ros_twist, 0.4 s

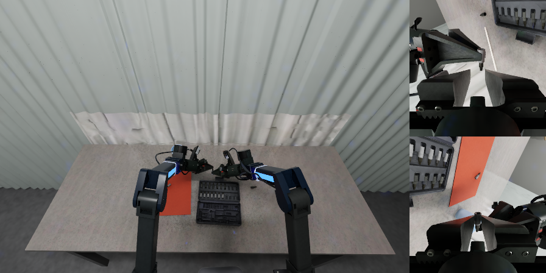R 450 1 173, 21 84 -49, -30 53 79, 11. L 470 20 189, 17 -87 -47, 30 50 -81, 22. Camera -56 67 1016, 67 -2 -74, -3 -100 0

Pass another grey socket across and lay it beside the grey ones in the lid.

right_twist: {linear: {x: -0.084, y: -0.115, z: -0.142}, angular: {x: -1.37, y: 0.48, z: -0.41}}
right_gripper: {position: 0.000}
left_twist: {linear: {x: -0.027, y: 0.123, z: 0.031}, angular: {x: 0.00, y: 0.00, z: 0.01}}
left_gripper: {position: 0.022}
